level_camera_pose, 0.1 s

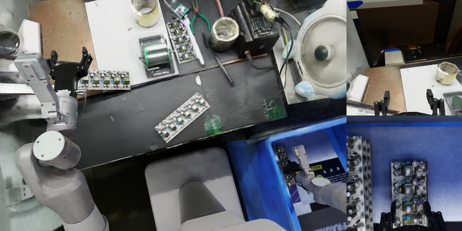R 542 1118 -78, -8 94 33, 97 0 23, 52. L -267 537 236, -12 29 95, 99 1 12, 70. Camera 773, 0 99 15, 100 0 0
R635779231492594533597500523052 L433634309488529595599501512070

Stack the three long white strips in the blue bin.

R635780231492594533597500523011
